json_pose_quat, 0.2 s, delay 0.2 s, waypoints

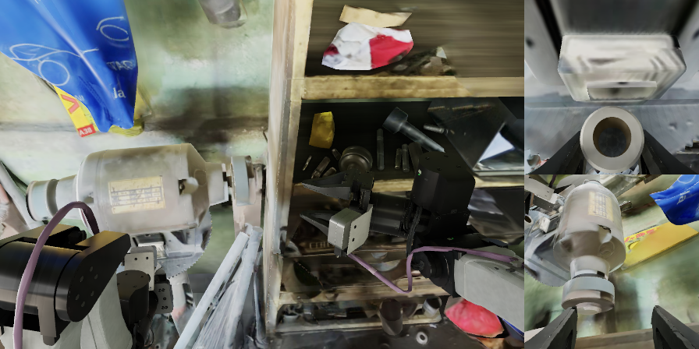R 339 -69 1094, 35 92 -19, 49 -1 87, 50. L 323 224 842, 80 0 -60, 4 -100 4, 32. Camera 46 33 1585, 57 -5 -82, -5 -100 3
{"right": {"position": [0.339, -0.069, 1.094], "rotation": [0.038, -0.316, -0.702, -0.637], "gripper": 0.050}, "left": {"position": [0.323, 0.224, 0.842], "rotation": [0.011, 0.894, 0.026, 0.446], "gripper": 0.032}}

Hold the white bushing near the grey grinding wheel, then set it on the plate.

{"right": {"rotation": [0.037, -0.316, -0.702, -0.637]}, "left": {"position": [0.318, 0.233, 0.838], "rotation": [-0.013, 0.892, 0.022, 0.451], "gripper": 0.060}}
